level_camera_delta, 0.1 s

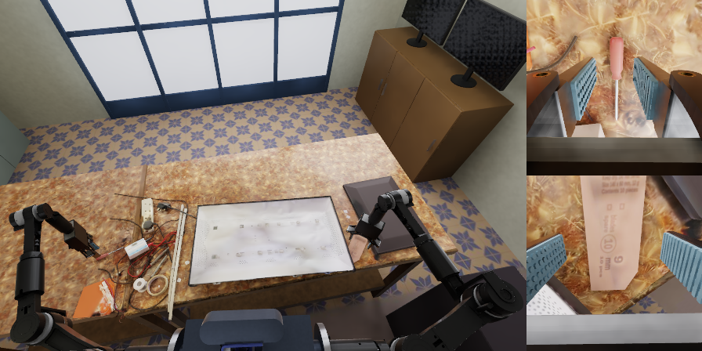R 425 1153 519, 1 100 1, 85 0 -53, 78. L -792 1125 474, 0 100 -1, -49 1 87, 34. Camera 1195, -2 78 63, 100 2 0

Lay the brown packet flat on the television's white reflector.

R502501500500500500501 L500508501501500500502
